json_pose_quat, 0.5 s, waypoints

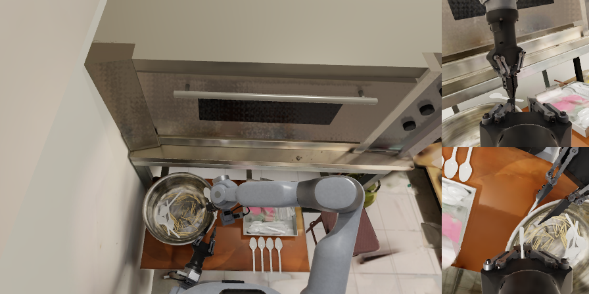R 405 58 170, 11 15 -98, -34 94 10, 6. L 337 60 183, 92 -37 -12, -39 -89 -24, 24. Camera 59 50 1316, 50 -1 -87, 1 -100 2
{"right": {"position": [0.405, 0.058, 0.170], "rotation": [0.065, -0.166, 0.982, 0.064], "gripper": 0.006}, "left": {"position": [0.337, 0.060, 0.183], "rotation": [0.043, 0.713, -0.231, 0.661], "gripper": 0.024}}

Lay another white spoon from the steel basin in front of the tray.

{"right": {"position": [0.402, 0.048, 0.177], "rotation": [0.061, 0.016, 0.996, 0.066], "gripper": 0.000}, "left": {"position": [0.337, 0.060, 0.184], "gripper": 0.025}}
